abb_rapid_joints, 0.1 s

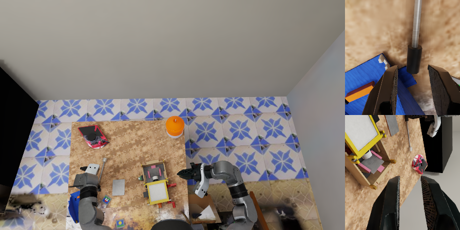R joints -47 -44 19 14 2 -57 71, 269 -41 214, 3 87 -50, 23 48 85, 18. L joints -56 57 -47 52 -27 63 -49, 265 337 28, 3 -3 -100, -14 -99 3, 27. Camera 73 13 1146, 44 -3 -90, -3 -100 2
T_ROB_R: MoveAbsJ [-47.1,-44.4,18.8,13.6,2.5,-56.9,70.7], vmax, fine, tool0;
T_ROB_R: g_MoveTo 18.3;
T_ROB_L: MoveAbsJ [-56.0,57.0,-47.3,51.7,-26.6,63.3,-49.2], vmax, fine, tool0;
T_ROB_L: g_MoveTo 26.9;

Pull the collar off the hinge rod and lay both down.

T_ROB_R: g_MoveTo 18.7;
T_ROB_L: MoveAbsJ [-55.9,56.5,-47.6,52.6,-26.3,62.7,-49.2], vmax, fine, tool0;
T_ROB_L: g_MoveTo 26.6;
